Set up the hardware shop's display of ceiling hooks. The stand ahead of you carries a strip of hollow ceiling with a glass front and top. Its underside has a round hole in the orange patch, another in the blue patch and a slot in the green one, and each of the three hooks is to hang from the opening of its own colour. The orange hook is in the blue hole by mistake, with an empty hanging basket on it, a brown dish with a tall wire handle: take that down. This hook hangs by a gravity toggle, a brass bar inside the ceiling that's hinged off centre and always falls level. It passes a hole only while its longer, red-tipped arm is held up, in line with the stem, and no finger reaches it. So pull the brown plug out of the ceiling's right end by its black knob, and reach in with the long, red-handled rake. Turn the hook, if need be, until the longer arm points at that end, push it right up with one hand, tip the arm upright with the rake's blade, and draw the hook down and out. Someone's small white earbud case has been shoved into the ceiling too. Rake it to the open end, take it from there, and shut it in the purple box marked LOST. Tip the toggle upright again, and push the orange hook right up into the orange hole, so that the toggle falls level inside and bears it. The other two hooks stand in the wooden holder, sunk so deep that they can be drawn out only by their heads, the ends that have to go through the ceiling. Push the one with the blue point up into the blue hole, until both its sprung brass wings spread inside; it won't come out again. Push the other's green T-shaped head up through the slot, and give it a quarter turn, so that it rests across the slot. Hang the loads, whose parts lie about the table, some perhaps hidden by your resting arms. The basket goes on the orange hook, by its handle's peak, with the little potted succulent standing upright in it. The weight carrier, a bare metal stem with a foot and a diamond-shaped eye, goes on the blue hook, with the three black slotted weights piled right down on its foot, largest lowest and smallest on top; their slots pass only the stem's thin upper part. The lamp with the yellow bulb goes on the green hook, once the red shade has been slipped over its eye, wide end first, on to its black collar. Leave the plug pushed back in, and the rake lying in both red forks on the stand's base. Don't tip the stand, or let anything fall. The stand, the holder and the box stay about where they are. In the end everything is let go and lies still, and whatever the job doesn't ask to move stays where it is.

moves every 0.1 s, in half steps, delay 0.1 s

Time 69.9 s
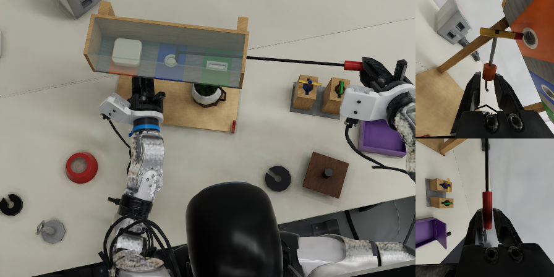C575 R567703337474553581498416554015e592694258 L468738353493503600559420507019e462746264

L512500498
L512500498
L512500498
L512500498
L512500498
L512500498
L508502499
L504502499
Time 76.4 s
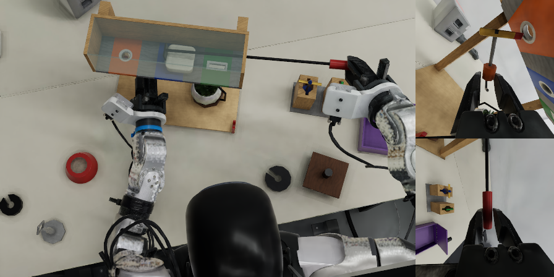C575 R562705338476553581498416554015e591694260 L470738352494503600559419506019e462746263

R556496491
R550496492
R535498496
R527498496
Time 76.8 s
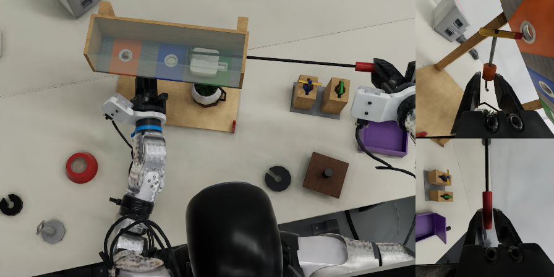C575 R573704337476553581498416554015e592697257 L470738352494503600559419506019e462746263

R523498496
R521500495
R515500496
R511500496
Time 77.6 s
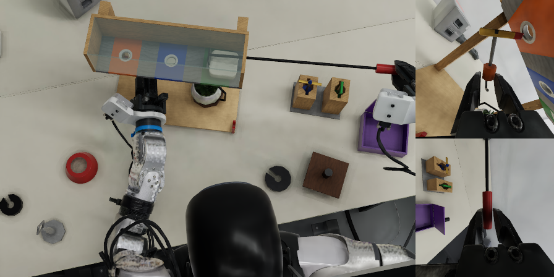C575 R581704336477553582497416554015e592698256 L470738352494503600559419506019e462746263

hold
R496500499
R492500499
R492500499
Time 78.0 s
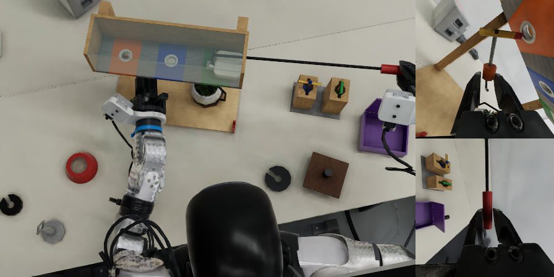C575 R583704336477553582497416554015e592698256 L470738352494503600559419506019e462746263

R490500498
R490500498
R490500500
R492500501
R490500500
R490498500
R490498500
R490498500
R490498500
R490498500 L500496500503504494490
R492498499 L500492498508508487490
R492500499 L502486498508506487490
R494498499 L504482499505502493490
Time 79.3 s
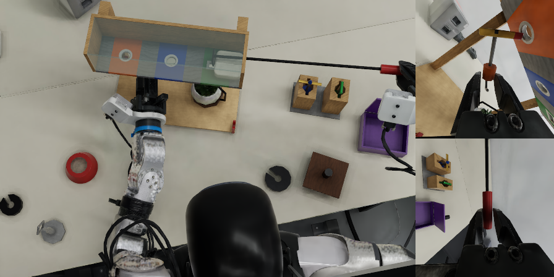C575 R582704336477553581497416554015e592698256 L470738352497501600556417502019e462746263

R494498499 L508478499
L510478502
L510482502
L508490501
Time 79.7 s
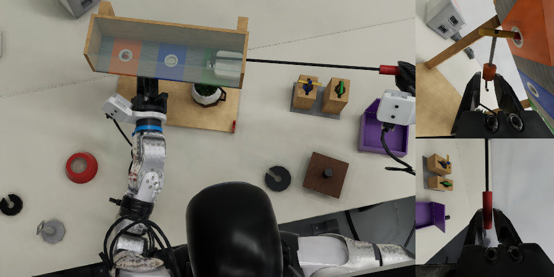C575 R582704336476554581496416554015e592698256 L471735352498500600553415501019e462746263

L504494501
L502496502
L502496502
L500496502
L500496502
L500496502
L500496502
L500496502
L500496502
L500496502
hold
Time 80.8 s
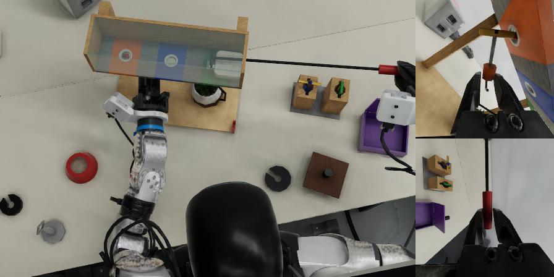C575 R582704336476553581496416554015e592698256 L472735352498500600553415501019e463746264

hold
hold
hold
L498502500500500510490
L498504500499500520490
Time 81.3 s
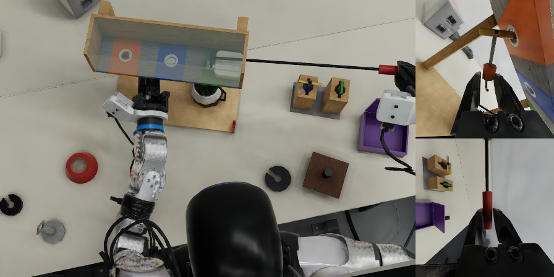C575 R582704336476553581496416554015e592698256 L472734352498500600554416501019e462746264

L498506500498500526490
L498508500498500528490
L496510499497500530490
L496510499499500530490
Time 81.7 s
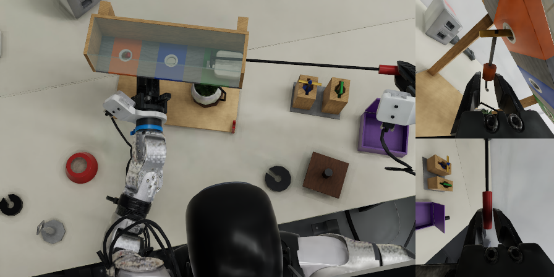C575 R582704336476553581496416554015e592698256 L471735352498500600566425501019e460745264

L494508499499500530490
L492506499500498528490
L490504500500498528490
L488506500498498528490
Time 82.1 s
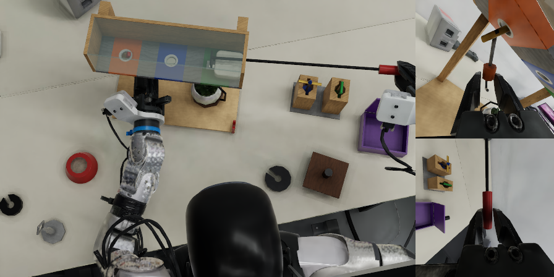C575 R582704336476553581496416554015e592698256 L470736352499500600578438501019e457744263

L484506499497498530490
L484506499497498530490
L484504499499498530490
L484506499500498528490
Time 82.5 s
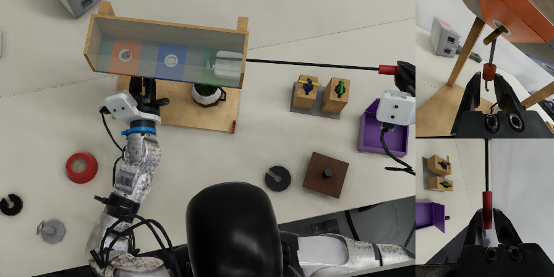C575 R582704336476553581496416554015e592698256 L469737352499500600588453501019e455742263

L484506499500498528490
L484504501498498528490
L482502501499498530490
L480500501499498530490
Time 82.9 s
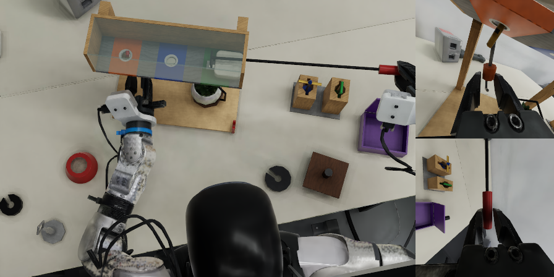C575 R582704336476553581496416554015e592698256 L467737352499501600595469501019e452741263

L480496501500498528490
L480490501500498528490
L480484499500496526490
L480478499500496524490
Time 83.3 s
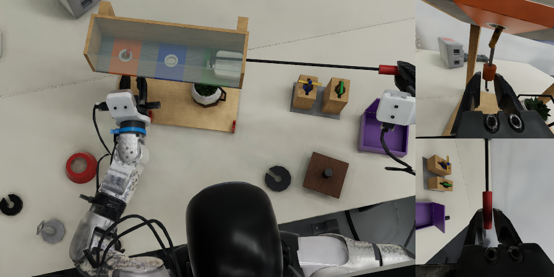C575 R582704336476553581496416554015e592698256 L464737352499502600599487501019e449738263

L486468500500498514490
L490460500
L494456499
L490454500501496496490
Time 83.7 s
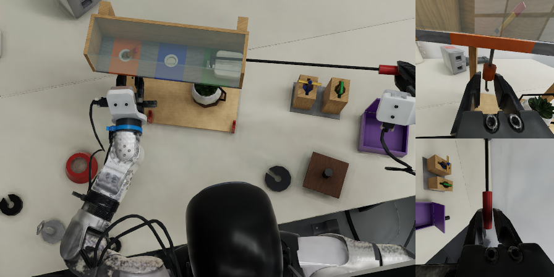C575 R582704336476553581496416554015e592698256 L464732352500502600600498500019e446735264

L490468500501496496490
L488482500501496496490
L488492500501496496490
L486492500503494496490
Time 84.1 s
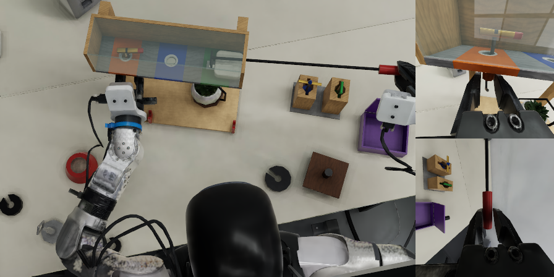C575 R582704336476553581496416554015e592698256 L465728351500502600600497500019e445733265

L488494500503494496490
L488492500503496496490
L488494500
L488494500
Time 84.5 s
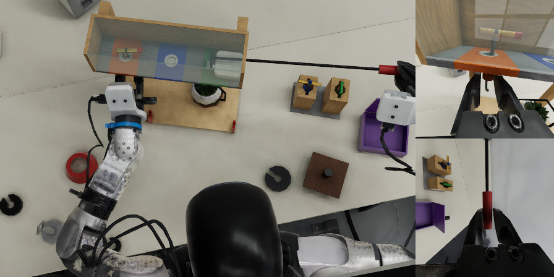C575 R582704336476553581496416554015e592698256 L464728351500502600600497500019e445734265

L486494502
L486496502
L486496500
L486494500501496496490
L488494500
L488502500
L488510500
L488508500
L490510500
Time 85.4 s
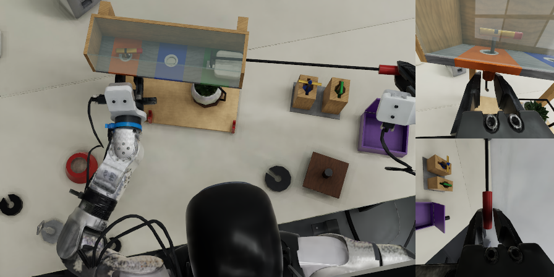C575 R582704336476553581496416554015e592698256 L464729351500502600600496500019e445734264

L490510500
L490512500
L488512500
L490514500
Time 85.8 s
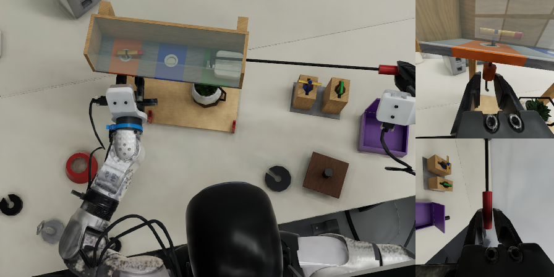C575 R582704336476553581496416554015e592698256 L464731352500502600600496500019e446735264

L490512500
L490506500
L488502500
L488500500
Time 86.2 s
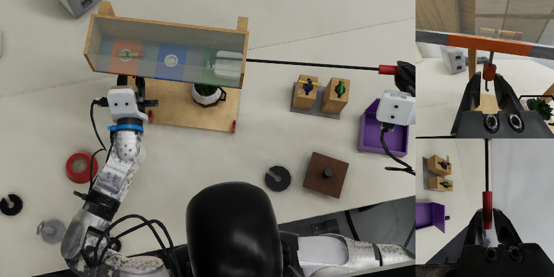C575 R582704336476553581496416554015e592698256 L465733352500502600600496501019e446736264

L490500500
L490500500
L490500500
L488498500
L488498498
L490498498
L490498498
L490498500
L490498500
L488498500
R508500499 L488498500500496498516
R514500498 L488498500500496498516
R520500499 L488498500500496498513
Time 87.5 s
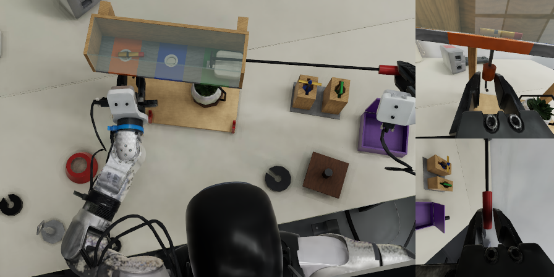C575 R582704336476553581496416554015e592698256 L465733352500502600600496500026e446736264

R520502499 L490498500
R518500499 L489498482
R514500498 L489498466
R512498498 L492496460
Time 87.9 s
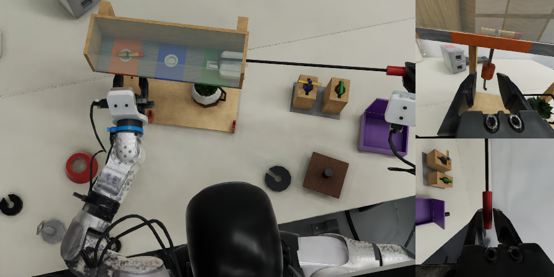C575 R585704335476553581496416554015e592698256 L464734350499502600600496501033e446736263

R506498499 L496492473
R504498501 L495492479
R500500502 L493494481
L491496480
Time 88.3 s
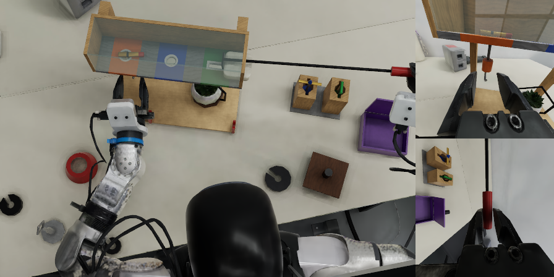C575 R587704335476554581496416554015e592699257 L465733345500502600600496500033e444736259

L493498483
L493498483
R498498502 L491498482
L490496484
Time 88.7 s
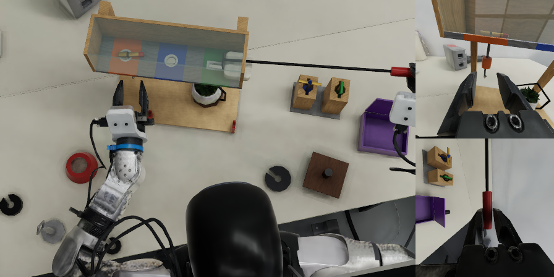C575 R587704335476554581496416554015e592698257 L465733342500502600600496500033e443735256

L491498491
L492498497
L490500498
L490500498
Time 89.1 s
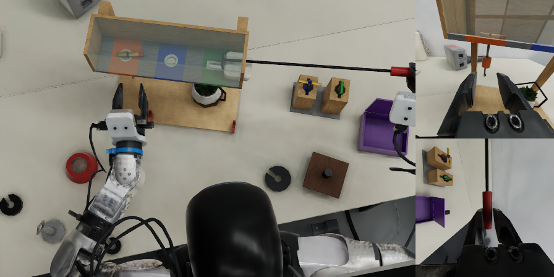C575 R587704335476554581496416554015e592698257 L465732341500501600600496500033e442735255

L492500499
L492502499
L490502498
L492502499
L492502499
L492502499
L492502499
L492502499
L492502499
L494502499
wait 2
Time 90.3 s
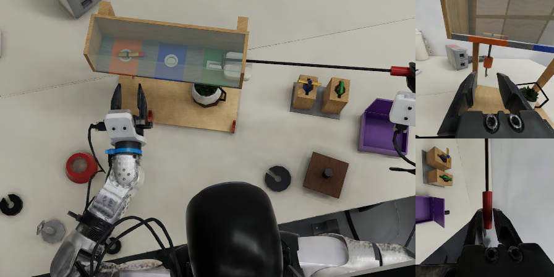C575 R587704335476553581496416554015e592698257 L464733340498501600600495502033e442735254

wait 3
R490498500 L488476486492492497500
R481496503 L478454472485484495500
R482496501 L486458473486490496500
R498502498501500508490 L486466463485496492500
R515506492502502514490 L475466453485496490500
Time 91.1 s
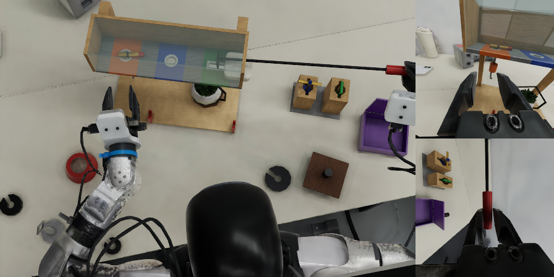C575 R585704335475553581496416554015e592699257 L460727337492508599599494509033e438730253

R522512491501502518490 L470462447483496489500
R543516483502506514490 L476478446490504486500
R559520475502506511490 L475494443494512487500
R550518478501506506490 L482492463502510490500
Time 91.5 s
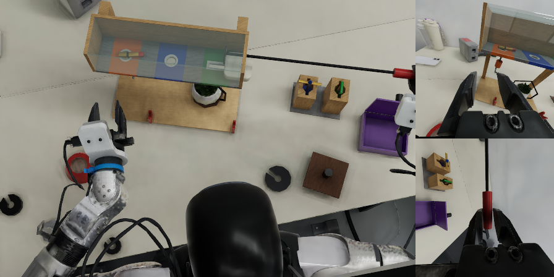C575 R590705334472550582505415553015e593700256 L454725327491520598599489511033e434721244

R544518479499504506490 L484484463505514497500
R544518477499504506490 L484498451500518502500
R550518476499506506490 L477510440495520505500
R537530457499500508490 L483500443500522512500
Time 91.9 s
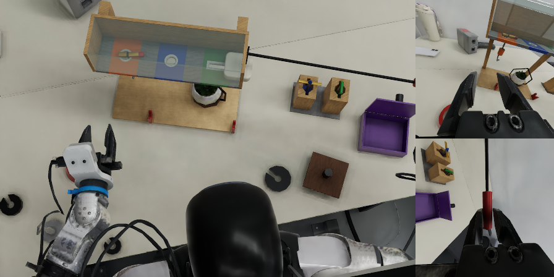C575 R598708330474548584510415551015e593703254 L451729317500526597599486503033e434715230

R524538441498494510490 L485508439497524522500
R513534443500492510490 L490514448494520523500
R491538452501490506490 L493512456493518519500
R477550454501490504490 L492516460493514517500
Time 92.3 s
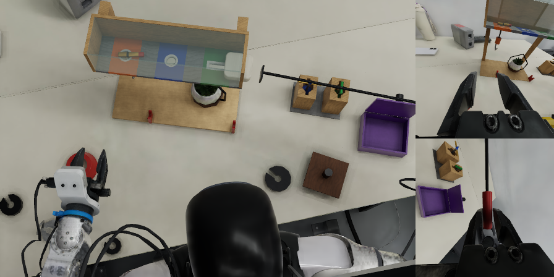C575 R603713321470545584515415551015e592708251 L449730307510529595599494491033e438711219

R471556455500490502490 L490522462492512515500
R457556475499492496490 L490516476494506511500
R449564488497496493490 L494508489497502506500
R442572495495498493490 L493506495
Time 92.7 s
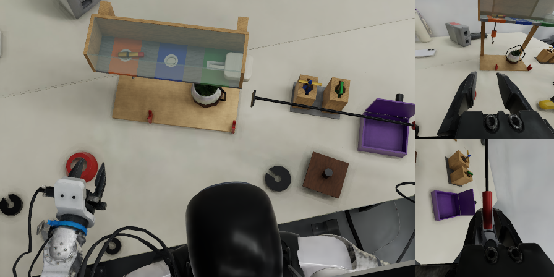C575 R599722315466543584516415550015e590714244 L448732303515532593599501484033e441709215

R458554497495498493490 L495506495
R451546500495496491490 L495506495
R441544503495498491490 L493508495e498488500
R424550504495498491490 L493508495e498488500
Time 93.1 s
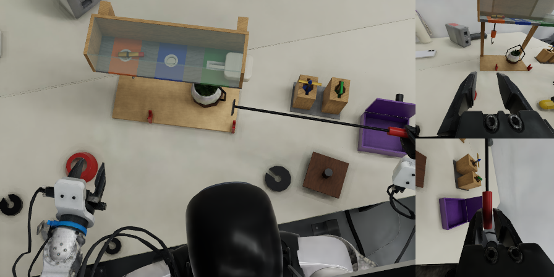C575 R590730316467544584513414550015e587719239 L448732303515532594599501484033e441709215

R443538503495498493490 L494506497
R442534505495498493490 L494506497
R436534508495500493490 L495508495
R421538510497498493490 L495508495
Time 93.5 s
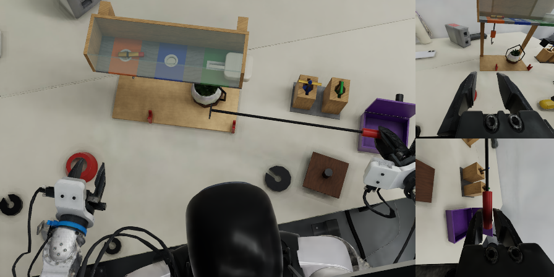C575 R580736317468546583511415551015e585722237 L448732303515532594599502483033e441708215

R440526507497498493490 L495508495
R442528509 L495508495
R435532512 L495508495
R429534511 L495508495
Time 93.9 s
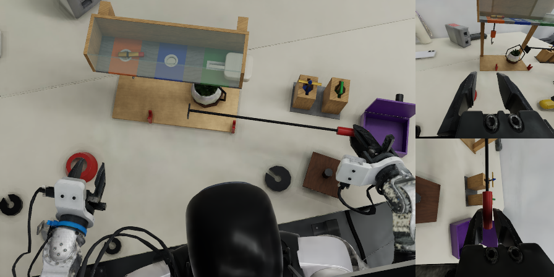C575 R570741320469547582509415552015e583726237 L448732302515532594599502483033e441708215

R427536511 L494506497
R425538512 L496504497
R429534511 L498504498
R430534509
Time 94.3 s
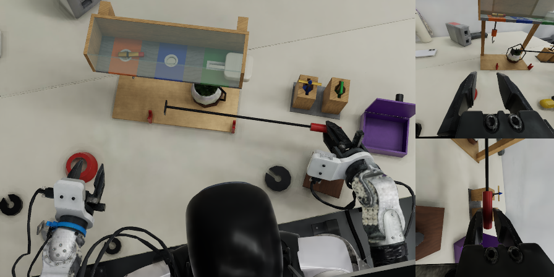C575 R558746323469547582509415552015e580731240 L448732302514533593599502484033e441708215

R432532509e470538522
R436528508e468538521
R447524504 Le497490504
R455518501499496496490 Le497488504
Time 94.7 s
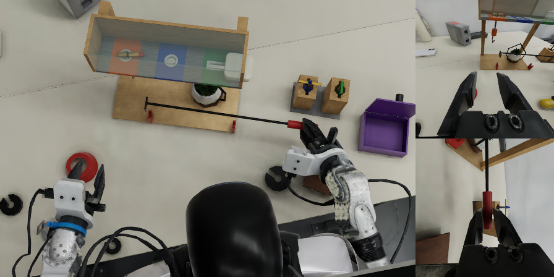C575 R548751326469548582509416553015e576737244 L448733302514533593599501484033e441707215

R461514502
R465510501
R470510499
R474508498
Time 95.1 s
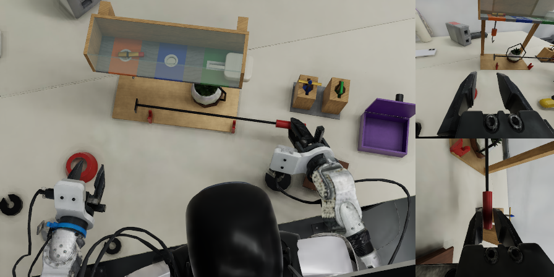C575 R543754327469549582508416553015e573740247 L448733302514533593599502484033e440706215

R476506498
R474504500
R474502500
R480500499
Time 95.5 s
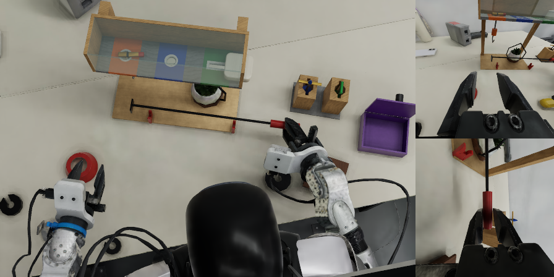C575 R541755328469549582508416554015e572741248 L448733302514533593599502484033e440706215

R485500495
R488498496
R488496496
R488494496
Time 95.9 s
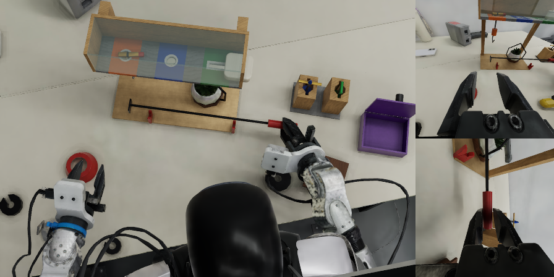C575 R540756328470550581507416554015e571742248 L448733302514533593599502484033e440706215

R486494496
R486494496
R486494496
R488494496
R488492496
R488494496
R488494496
R488494496
R488494496
R488492496
R488494496
R492494497
R494496497
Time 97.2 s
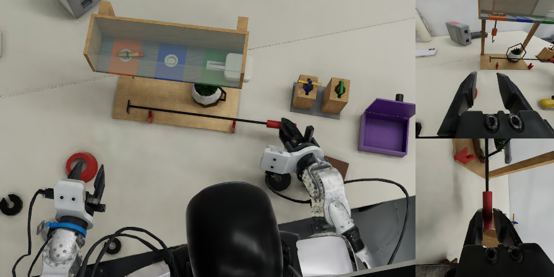C575 R539756328469549581507416554015e571742248 L448733302514533593599502484033e440706215

R494496497
R494498497
R494498497
R494498497
R494498497
R494498497
R496498497
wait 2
R498508500501502496490
R496518497501502494490
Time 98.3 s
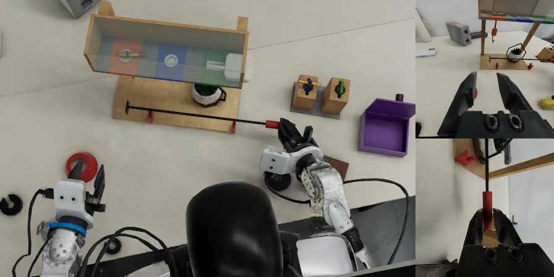C575 R539756327469549581507416553015e571742248 L448733302514533593599502484033e440706215

R498524498501502494490
R500528498
R498520500
R498518500
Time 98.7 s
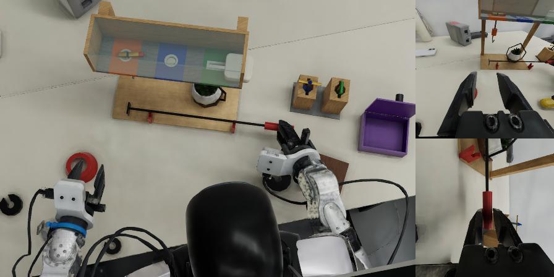C575 R539759327471549582505415553015e570742247 L448733302514533593599502484033e440706215

R498518498
R498518498
R498518498
R498518500
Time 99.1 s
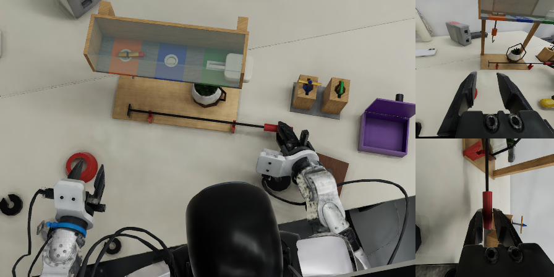C575 R539762327471549582505415553015e570743247 L448733302514533593599502484033e440706215

R498518498
R498514498
R500508498
R500506498
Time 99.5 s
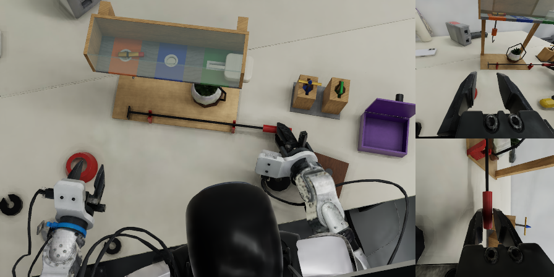C575 R538764327471549582505415552015e570743247 L448733302514533593599502484033e440706215

R502504498
R502504498
R502504498
R500504498
R500504498
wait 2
R500502500498500498526 L519508519505506497485
R500502500498500498526 L538516539509512491485
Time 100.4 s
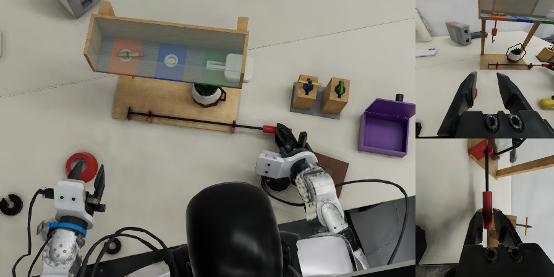C575 R538764327471549582505415553017e570743247 L448733302515533593599501484030e440707216

R500502500498500500521 L553526551512514490491
L555538547508514489500
L554542543504512488500
R505488485 L554544543498512489500
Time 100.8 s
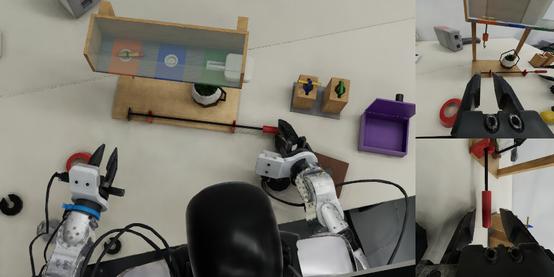C575 R539764327472550582504415553040e570742246 L456735311524523594597496476018e436715225

R509478469 L556546545496512489500
R510470461 L554546543493512491500
R502456472508494501500 L556546543493512493500
R497444481514490502500 L557544548493514495500
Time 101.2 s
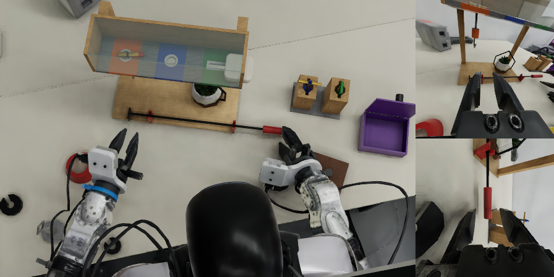C575 R540762322472551582504416554040e571740242 L465741320532520593595489470018e436725235

R492440487516488503500 L553540547492514497500
R484436501519484505500 L551538549494514501500
R477434515523482506500 L552534553497514506500
R474436520523480506500 L552530555499514508500
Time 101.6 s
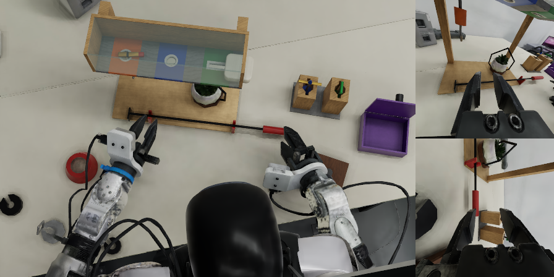C575 R539753321466543584501411546040e574738240 L474747330538522590592484465018e440733246

R474434522523480506500 L550528557502516514500
R474432522523480506500 L549524561503518519500
R476438521521480505500 L543520558505516521500
R476436523523480506500 L538518553507514521500
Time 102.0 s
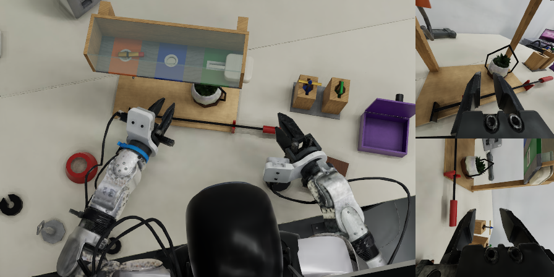C575 R535741325455530584498405532040e576737246 L482751340544524587590490457018e445737257

R476432524524478504500 L535514548507514521500
R480444521520482503500 L528504539508512515500
R483448518518484503500 L517496523507508509500
R485452518517486505500 L509490509505506505500
